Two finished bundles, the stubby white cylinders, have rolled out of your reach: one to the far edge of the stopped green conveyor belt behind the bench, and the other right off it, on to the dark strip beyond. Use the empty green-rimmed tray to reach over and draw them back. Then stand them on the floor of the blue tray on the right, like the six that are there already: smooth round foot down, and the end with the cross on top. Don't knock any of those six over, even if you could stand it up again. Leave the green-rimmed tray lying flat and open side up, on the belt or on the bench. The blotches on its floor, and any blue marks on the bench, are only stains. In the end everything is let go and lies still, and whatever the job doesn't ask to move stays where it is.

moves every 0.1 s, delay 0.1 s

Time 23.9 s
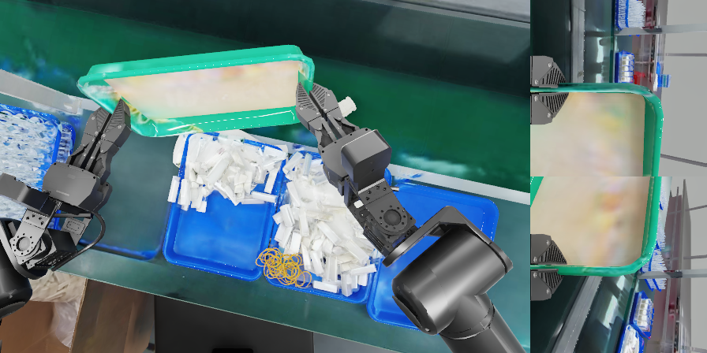C586 R508643286457543580589505545006e578617159 L432642282532528591595493469004e351652167

R507495490500500499521 L501502499
R509494482499500500510
R514496476499499497508 L494506493496496493497
R515498473498497495505 L488511487491492486497
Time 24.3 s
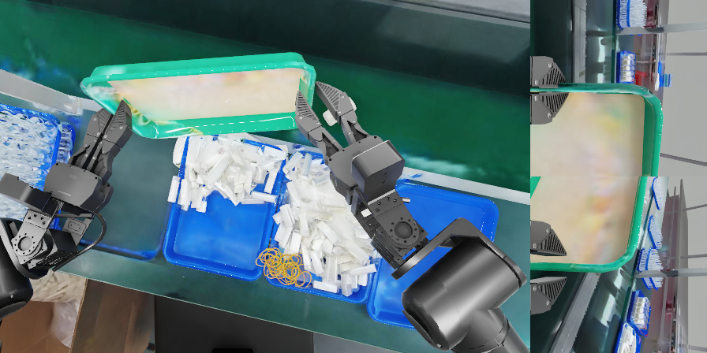C586 R511639283458542580589505544027e580613156 L432643281532529590595491470004e351653166

R512514483496490486510 L484517480487489480497
R509530494494484477508 L480518477485486476497
R508533504494482476513 L478522474484485475497e522526460
R506528507495481476510 L478522472484485475497e524524458
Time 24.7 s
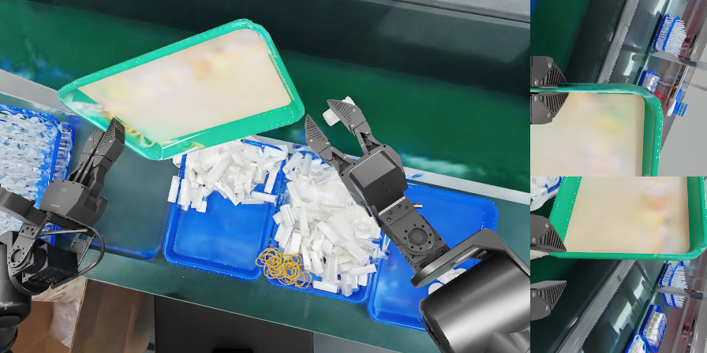C586 R516647277456559568577486562039e580608157 L423653272525541587590456494004e356661153

R505531507494481475513 L478523467484484475497
R504532506494481475509 L477524464483484476497
R504533506494480474511 L479526458482485477497
R506535505493480474508 L478526455483485477497
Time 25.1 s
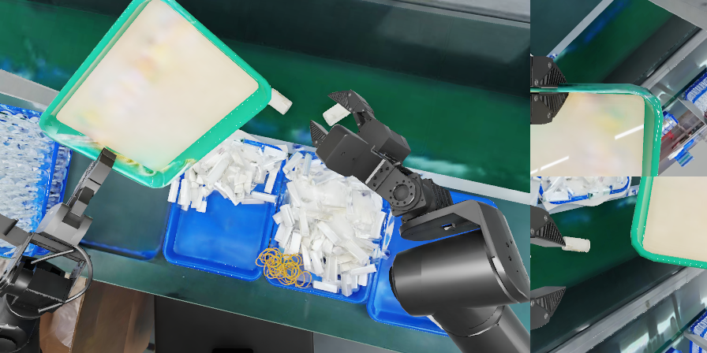C586 R519660280465579550547468582052e575612169 L414663258523556580568432528004e365667135

R505535505493481474508 L479527450483485478497
R506535505494481474505 L478528447482485480497
R505535505494480474505 L478528446483487483497
R508536505494480474500 L478527447484489486497e496480447
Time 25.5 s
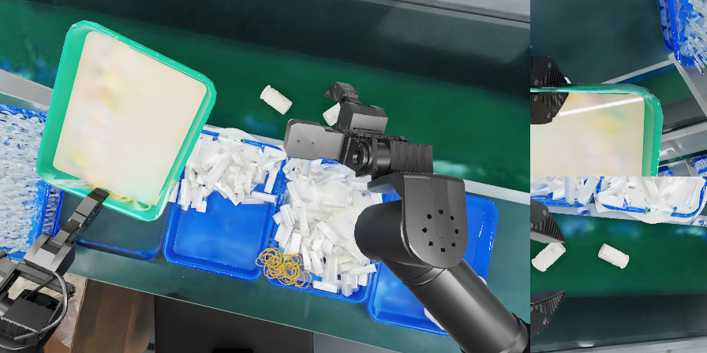C586 R521673282485593535508466594060e568612181 L405675238526569568538428558004e369665114

R508536505494481473500 L477528447485490491497e488473450
R509536505493481473500 L477527448487492495497
R507535505493480474500 L479526448488495497497
R509534506494481473500e472508521 L477526449489496499497
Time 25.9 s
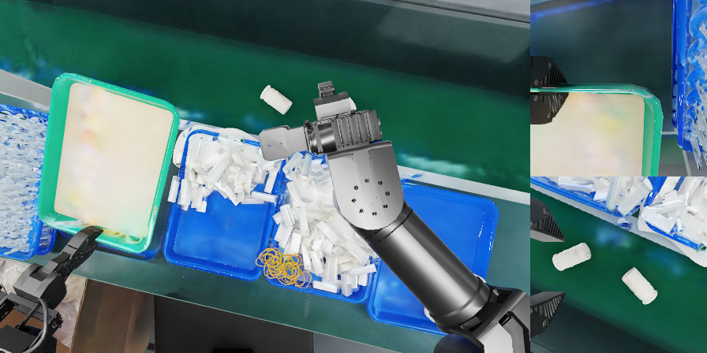C586 R524686285512596526470479593062e558612191 L396687217526579556523439576004e367655095

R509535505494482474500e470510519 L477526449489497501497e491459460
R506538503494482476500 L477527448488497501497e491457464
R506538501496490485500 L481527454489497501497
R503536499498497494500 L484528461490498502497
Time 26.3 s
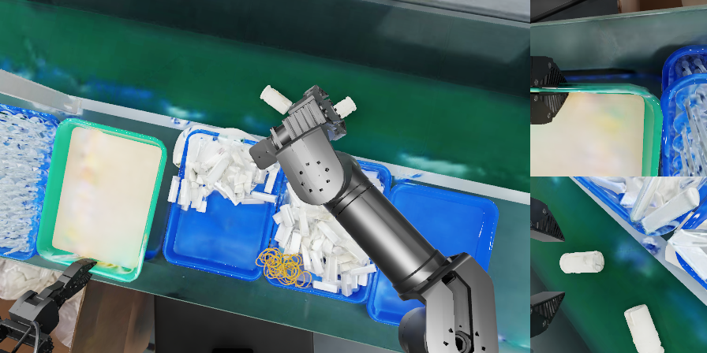C586 R526700287535590525446498584062e548615197 L386699197522587544520452586004e365642082

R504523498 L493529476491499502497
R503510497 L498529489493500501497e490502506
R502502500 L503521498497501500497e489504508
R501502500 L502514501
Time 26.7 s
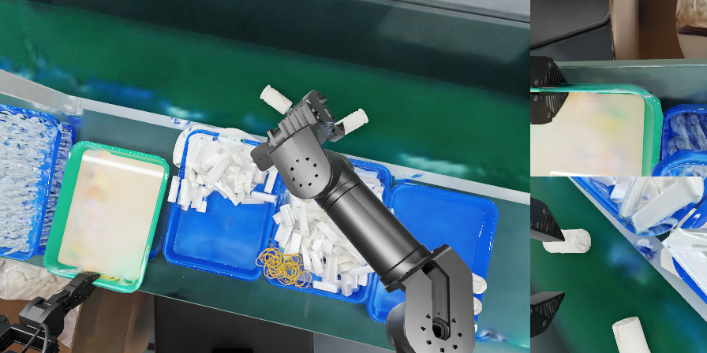C586 R527705287536590524445500584062e545618198 L383710190520592534520462590004e364639080

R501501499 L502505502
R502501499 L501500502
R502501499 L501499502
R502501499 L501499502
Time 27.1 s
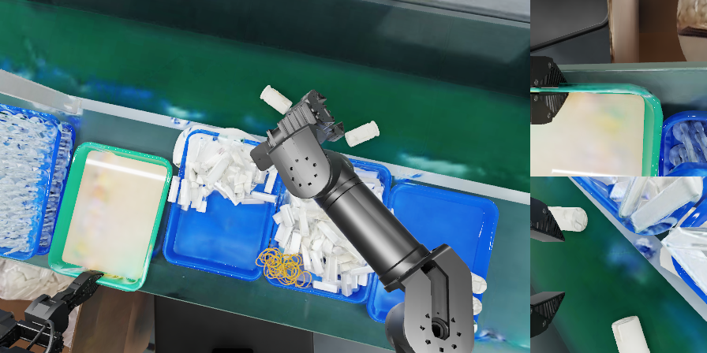C586 R527705287536590524445500584062e545618198 L384712190520592534520462590004e363639080

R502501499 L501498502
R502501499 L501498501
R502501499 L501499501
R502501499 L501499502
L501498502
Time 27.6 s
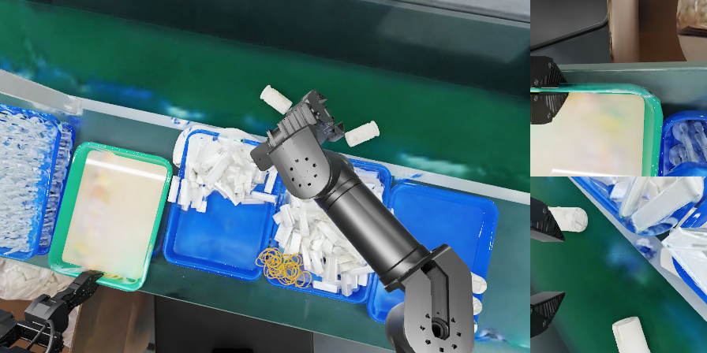C586 R527705287536590524445500584062e545618198 L384712190520592534520462590004e363639080

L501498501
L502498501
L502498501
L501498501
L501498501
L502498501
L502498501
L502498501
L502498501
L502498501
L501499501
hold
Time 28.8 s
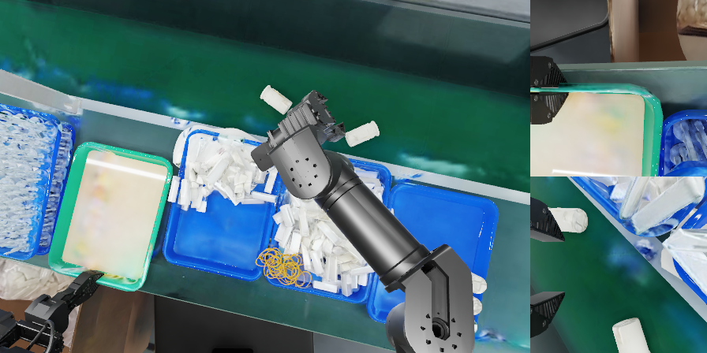C586 R527705286537590524446500584062e546618198 L384711191520592535520462590004e363639080

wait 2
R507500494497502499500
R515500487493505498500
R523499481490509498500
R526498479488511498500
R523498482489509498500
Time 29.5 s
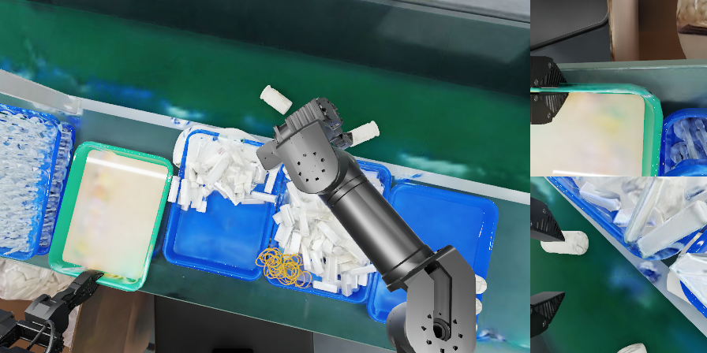C586 R535706278541591507455514588062e545617198 L384711191520592535520461590004e363639080

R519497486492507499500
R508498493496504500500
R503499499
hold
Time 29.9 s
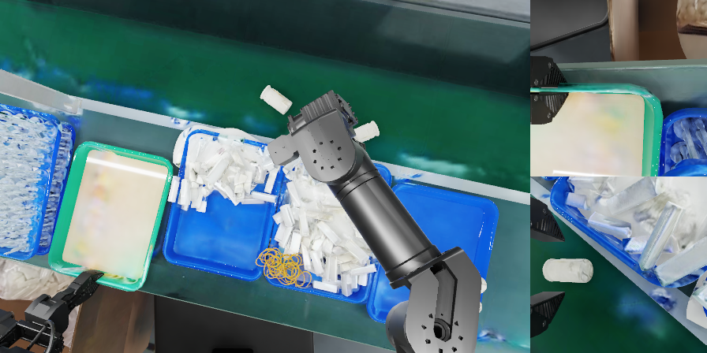C586 R540706274542591497461521590062e545616199 L384711191520592535520461590004e363639080

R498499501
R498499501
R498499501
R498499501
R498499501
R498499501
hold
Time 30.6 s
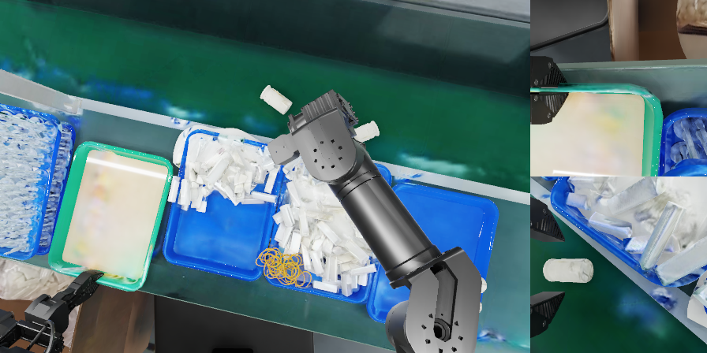C586 R540705274542591497461520590062e545616199 L384711191520592535520461590004e363639080

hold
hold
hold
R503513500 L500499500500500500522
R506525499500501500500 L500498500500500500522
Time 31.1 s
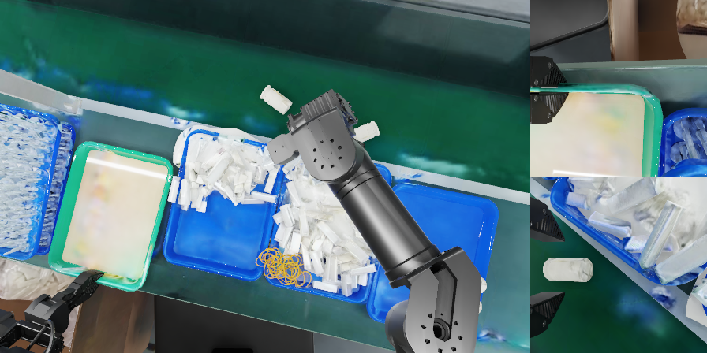C586 R540706275542591498461520590062e545617199 L384711191520592535520461590005e363639080

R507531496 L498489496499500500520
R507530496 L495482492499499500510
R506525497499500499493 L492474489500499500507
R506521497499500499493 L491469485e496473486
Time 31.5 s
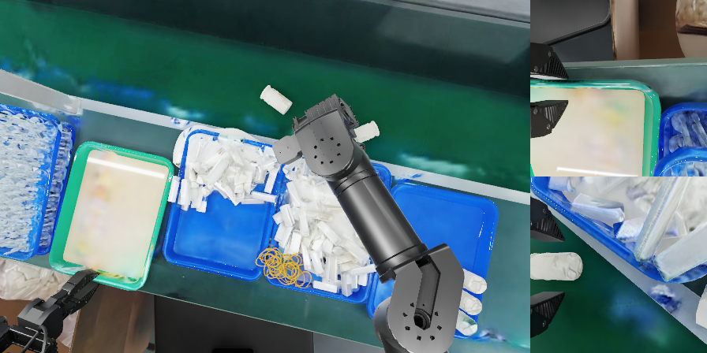C586 R543717274542591497462520590061e541621199 L383704189521591536520460590027e362635078

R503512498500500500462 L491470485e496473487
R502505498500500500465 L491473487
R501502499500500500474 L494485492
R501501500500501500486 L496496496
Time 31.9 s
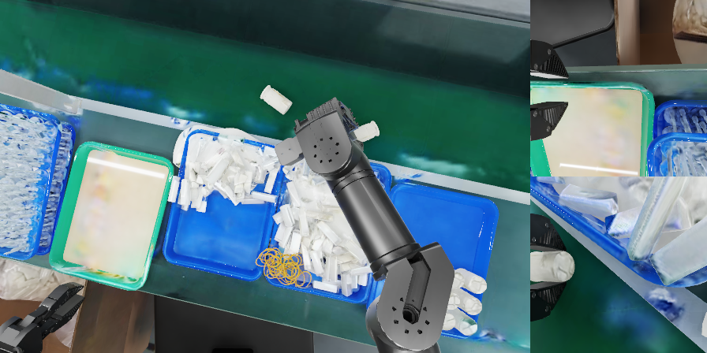C586 R543720274542591497462521590037e540622199 L381694185521591536520460590029e361627074

R500485500500501500486 L498501497
R499470500500500500486 L499501497
R499455501502501501490 L499501498
R500449500503503503490
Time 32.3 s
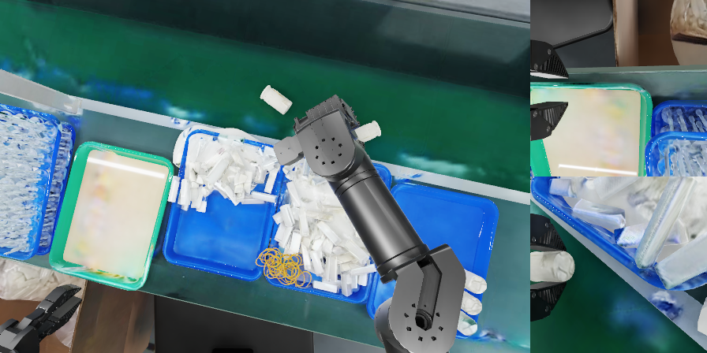C586 R543713273542591496463521590037e544620198 L380694185520591535520461590029e362626073

R505458495506510508490 L499501498
R509470491509517512490 L499501498
R515484484511522515490
R515491482512524517490
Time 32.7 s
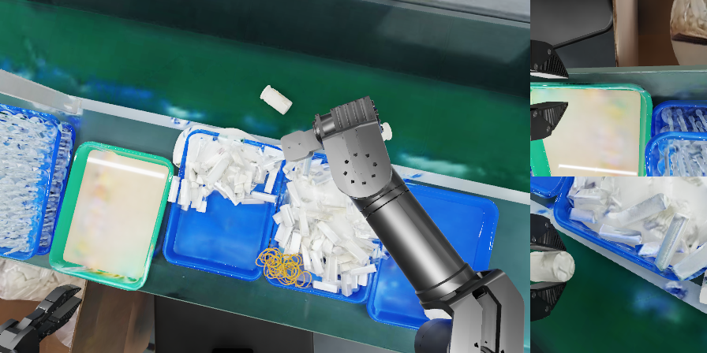C586 R545697270527596500482505598037e559613189 L380694185520591535520461590029e362626073

R518493479512526518490
R518493480513526518490
R519493479513526517490
R519493478512525517490 Le495499502
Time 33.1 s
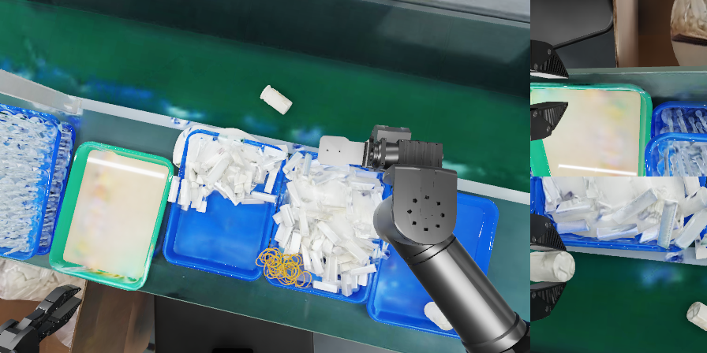C586 R551694263503599514521486597037e573611173 L380694184520591535520461590029e362625073

R519493478513525516490 Le495499502
R522493479513526515490
R522494477514525514490
R523494478515525513490
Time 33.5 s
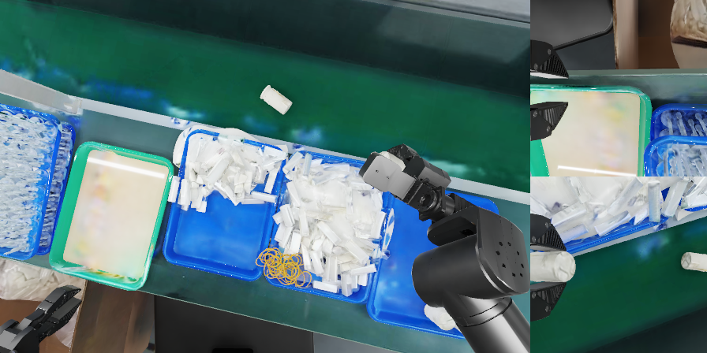C586 R557691256488592537559476577037e582602155 L380694184520592535520461590029e361625073

R523496476514526512490
R524498475514526512490
R523500473515526511490
R523501471515526510490
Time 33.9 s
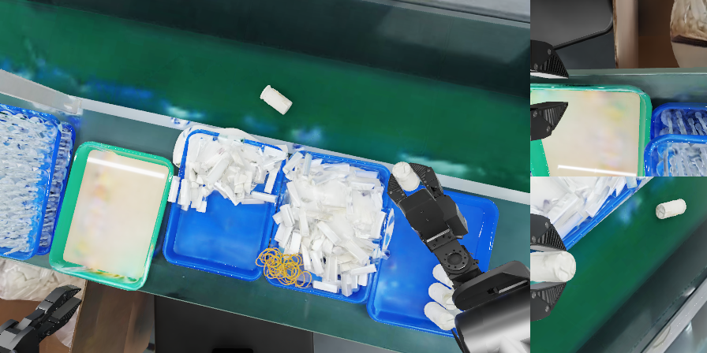C586 R565687250492577563587474543037e585588140 L380694184520591535520461590029e361625073

R520503470515526510490
R520503471515527509490
R518504471515527509490
R517504473516526509490
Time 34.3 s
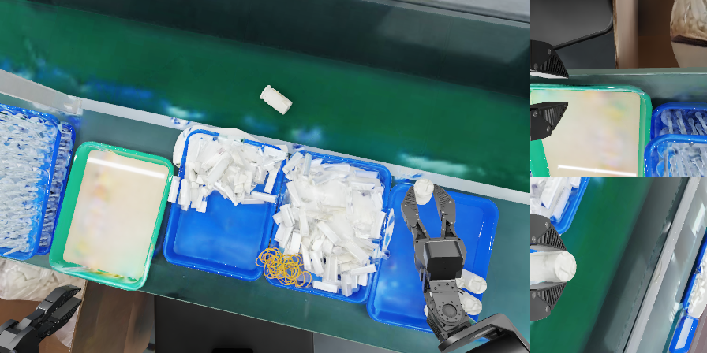C586 R574684241512558581598480499037e585586135 L380694184520591535520461590029e361625073

R515505473516526509490
R515505474516526509490
R512512479513521507490
R508520483510516506490
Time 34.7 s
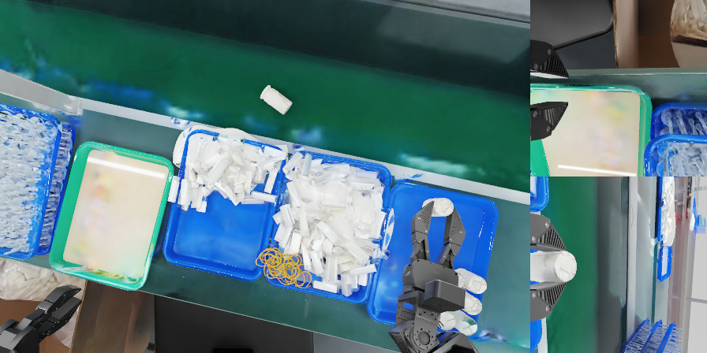C586 R581685232537540584592496461037e585597139 L380694184520591535520461590029e361625073

R503526491505508503490
R499529496
R500517498
R500507498
